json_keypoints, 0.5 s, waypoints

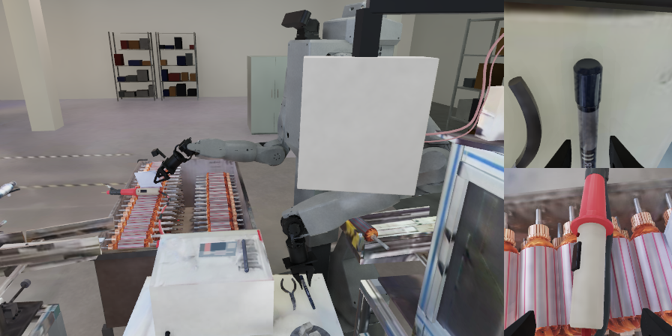R 687 -284 164, 69 -22 -69, -32 -95 -2, 67. L 301 449 19, -17 21 -96, -96 20 21, 24. Camera 765 1237 747, -32 -88 -34, -94 34 0
{"right": {"points": [604.3, -257.9, 247.2, 700.6, -242.7, 164.9, 673.2, -325.1, 163.5]}, "left": {"points": [321.9, 423.5, 134.8, 280.6, 453.5, 24.0, 322.3, 444.6, 14.7]}}

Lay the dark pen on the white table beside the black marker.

{"right": {"points": [604.3, -257.8, 247.2, 700.8, -242.0, 164.9, 673.0, -325.5, 163.5]}, "left": {"points": [272.3, 360.8, 218.4, 283.1, 416.6, 110.4, 325.7, 414.0, 122.4]}}
